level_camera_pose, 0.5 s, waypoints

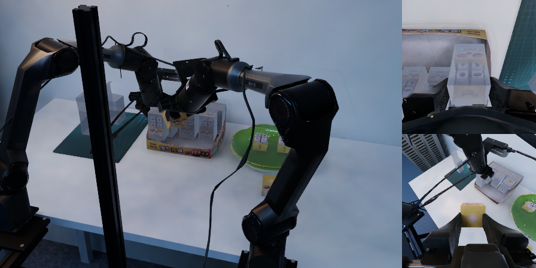R -57 560 1020, -37 75 55, 87 8 49, 39. L -129 692 1257, 11 91 39, -96 0 27, 51. Camera 803, 0 52 86, 100 0 0
R486640505463575555587508549039 L468673564511591539404500527051

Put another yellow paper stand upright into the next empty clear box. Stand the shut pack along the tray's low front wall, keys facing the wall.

R485640505463575555587507549029 L468677563511591540404500527041
